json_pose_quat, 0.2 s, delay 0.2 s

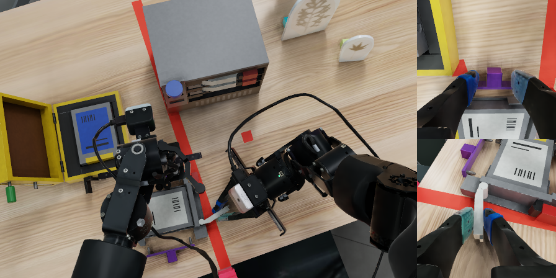R 174 -34 17, -18 87 -47, 98 21 1, 8. L 288 43 19, 12 -1 -99, -14 -99 -1, 35. Camera 137 -2 817, 21 -8 -98, -35 -94 0
{"right": {"position": [0.174, -0.034, 0.017], "rotation": [0.397, -0.537, -0.668, -0.329], "gripper": 0.008}, "left": {"position": [0.288, 0.043, 0.019], "rotation": [0.000, 0.996, -0.069, 0.059], "gripper": 0.035}}

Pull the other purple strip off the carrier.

{"right": {"position": [0.171, -0.034, 0.016], "rotation": [0.392, -0.537, -0.674, -0.322], "gripper": 0.000}, "left": {"position": [0.287, 0.044, 0.027], "gripper": 0.038}}
